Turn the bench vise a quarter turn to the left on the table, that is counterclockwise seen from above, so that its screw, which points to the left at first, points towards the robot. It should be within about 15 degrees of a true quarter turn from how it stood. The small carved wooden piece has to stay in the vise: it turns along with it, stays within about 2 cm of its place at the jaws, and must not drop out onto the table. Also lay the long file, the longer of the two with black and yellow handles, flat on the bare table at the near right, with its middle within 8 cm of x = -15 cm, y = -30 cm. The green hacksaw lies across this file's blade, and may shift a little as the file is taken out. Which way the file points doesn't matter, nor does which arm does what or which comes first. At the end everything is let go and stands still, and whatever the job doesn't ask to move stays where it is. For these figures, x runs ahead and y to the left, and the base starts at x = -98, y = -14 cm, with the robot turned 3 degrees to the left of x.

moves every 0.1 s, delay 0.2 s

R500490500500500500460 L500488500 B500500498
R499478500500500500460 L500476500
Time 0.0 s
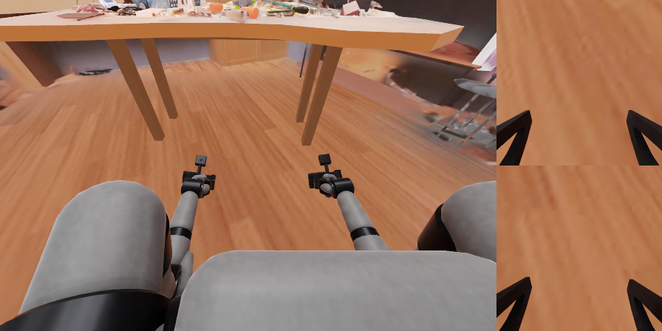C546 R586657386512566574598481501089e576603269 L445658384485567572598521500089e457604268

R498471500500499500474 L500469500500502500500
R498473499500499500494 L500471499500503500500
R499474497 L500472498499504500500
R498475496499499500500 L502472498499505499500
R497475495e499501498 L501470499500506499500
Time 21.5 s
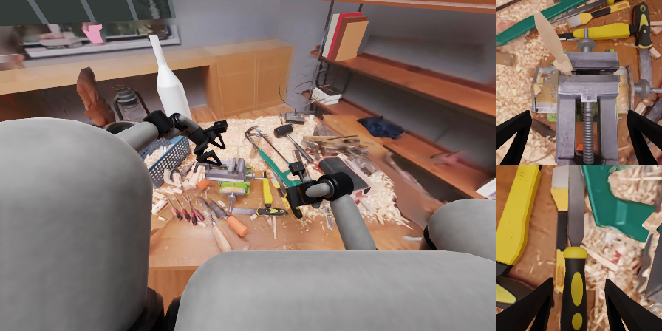C546 R543640346486588546596500529047e573608253 L477613373562578497494501400089e425554287

R497510499e493503496 L502505495
R496509499 L502505494499501500500
R496505500 L502504495
R497503500 L501503497
R497502500 L500502497
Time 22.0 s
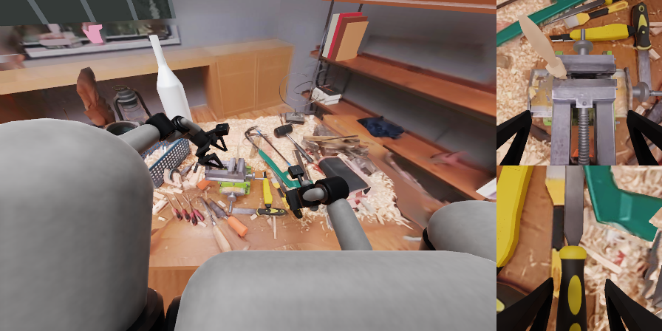C546 R544643346487588546596499529047e572608252 L478615371562578497494500400089e425555287

R497501500 L500502498
R497501500 L500502498
R497501500 L499503498
R497501500 L499502498
R498501500 L499502498
hold
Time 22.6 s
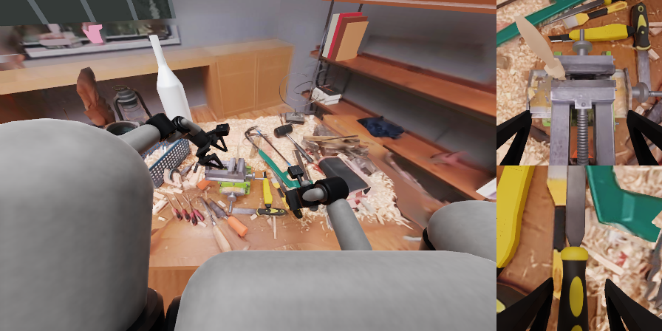C546 R543643346486588546596499529047e572608252 L478615371562578496494500400089e425555287

hold
hold
R500501500500500500460
R500501500500500500460
R500501500500500500467
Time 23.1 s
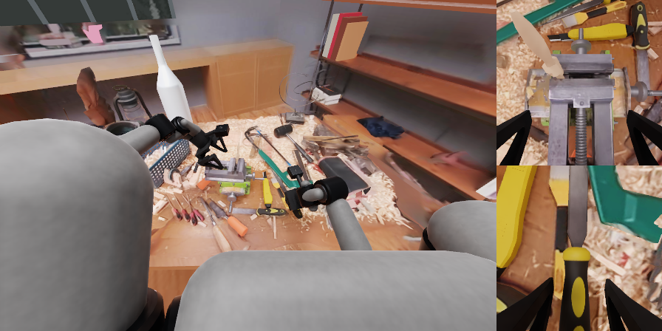C546 R543643346486588546596500529033e572608252 L478615371562578496494500400089e424555287

R500501500500500500473
R500501500500500500473
R500501500500500500473
R502500494
R504500487
R507500477
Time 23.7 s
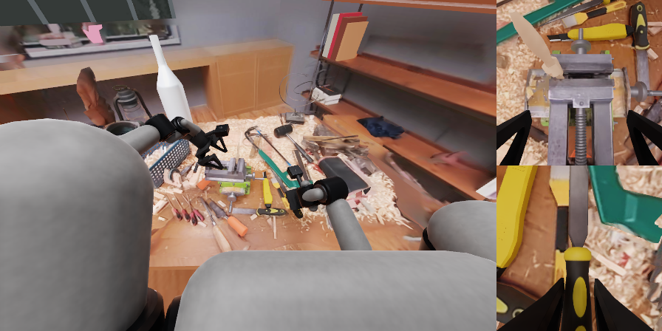C546 R543643346486588546596500529027e573608250 L478615371562578496494500400089e424555286

R510499474
R512499471
R511499469
R513499466
R515500466498500498490
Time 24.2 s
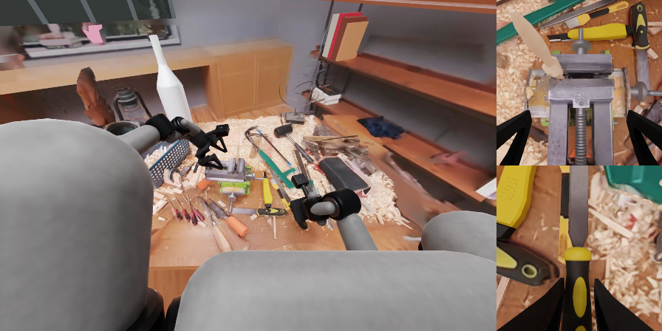C546 R545644333484587546595502530027e578606240 L478616370562578496494500400089e425554287

R512496475499501497490 L502496502
R508494484 L502496502
R510494482
R514494476 L499505500
R521489477501496498490 L500504499
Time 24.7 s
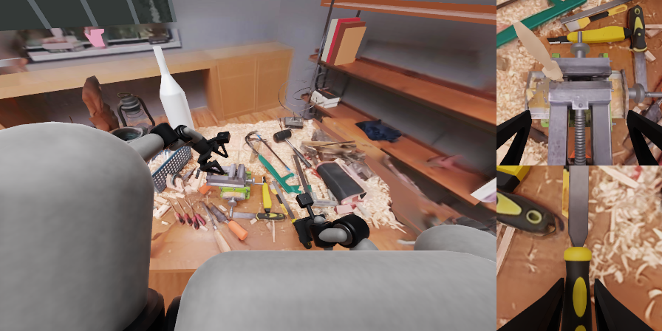C546 R548653322484587546595502530027e590600229 L479624371562578496493500400089e427559287

R523484481501492499490
R525480488502486499490 L501499502
R524480489503483500490
R526488490502482498490e565417549 L500507499
R527494492502481496490e547418560 L499509498
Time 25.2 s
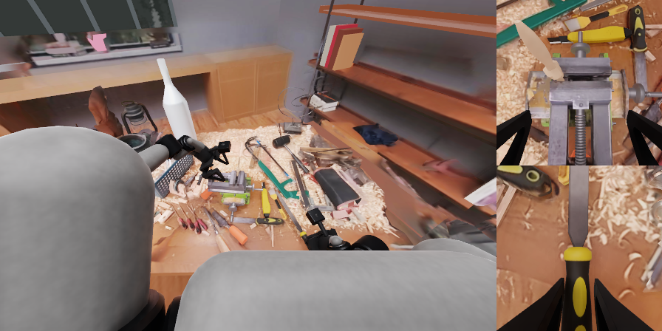C546 R557658312474586544590505543027e608582232 L479632371563578496494500400089e430564288

R519499487500481498490 L499506499
R517503484499480498490 L500502500
R519501487500478497490e500448548
R521499491500479497490
R517495499502480500490
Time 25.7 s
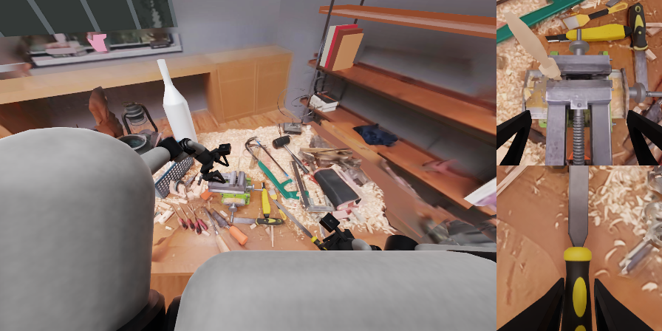C546 R567658306463586536572502570027e625549258 L479635370562578495494499400089e430565288

R516496497502480500490
R516498494501481499490e498485507
R513499492500481500490e499489503
R512498497501482500490
R511498497501483500490
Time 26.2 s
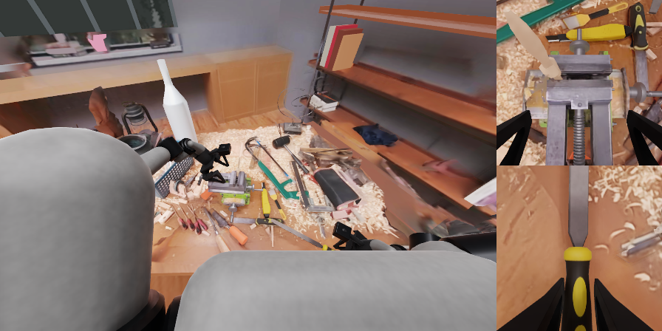C546 R575658302452585522544502590027e623538267 L479635370562578496494499400089e430565288

R511498497501483500490
R509499497501484500490
R507500497501487500490
R506500497501488500490
R505501498501490500490e502504495
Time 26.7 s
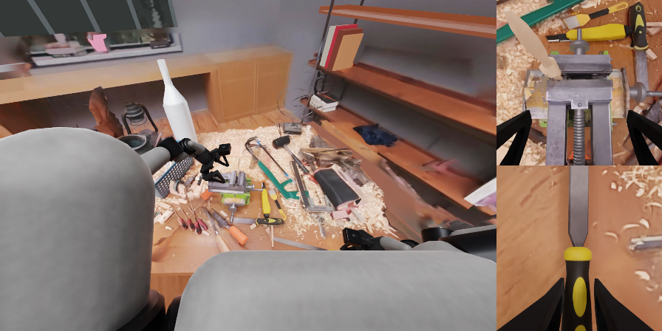C546 R581658300448585509519501598027e622536269 L479635370562578496494499400089e430565288

R504502499501492500490e503505492
R501505501501495500490
R500505501500496499490
R500506502500497499490
R501506499500497499490
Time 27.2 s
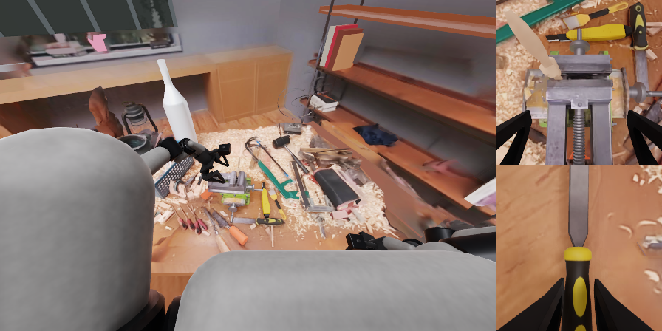C546 R583660299447585503506500600027e623539267 L479635370562578496494499400089e430565288

R502507500
R501506501501498498490e504510487
R501505501e504509486
R500501503
hold
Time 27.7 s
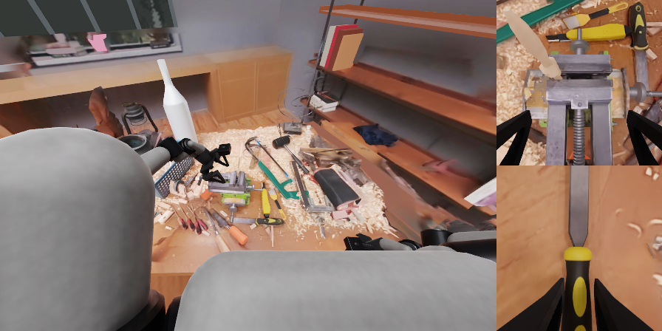C546 R583663299448586501502500600027e624542264 L479635370562578496494499400089e430565288

hold
hold
R501500500500500499524
R501499500500500499524
R505482500500500499521
